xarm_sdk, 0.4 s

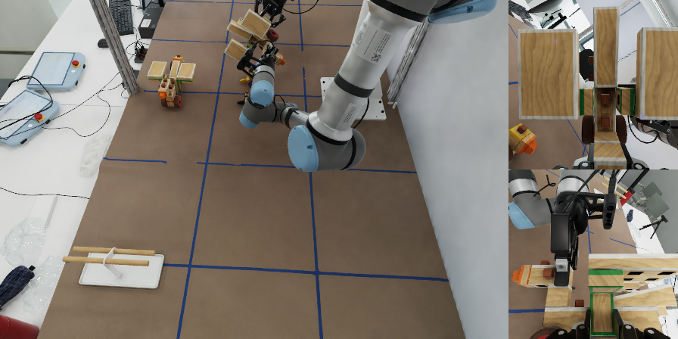R 413 -48 295, 50 50 -71, 85 -10 53, 31. L 382 16 242, -4 -99 -12, -53 -8 84, 32. Camera 385 1124 1007, 2 -57 -82, -100 -4 0
right.set_servo_cartesian([413.1, -48.2, 294.5, 143.5, -27.8, 102.6])
right.set_gripper_position(302)
left.set_servo_cartesian([382.4, 16.3, 241.6, 98.2, -31.6, -6.6])
left.set_gripper_position(309)

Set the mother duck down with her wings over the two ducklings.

right.set_servo_cartesian([413.0, -48.2, 295.0, 143.5, -27.8, 102.6])
right.set_gripper_position(439)
left.set_servo_cartesian([382.4, 16.3, 241.6, 98.2, -31.6, -6.7])
left.set_gripper_position(0)
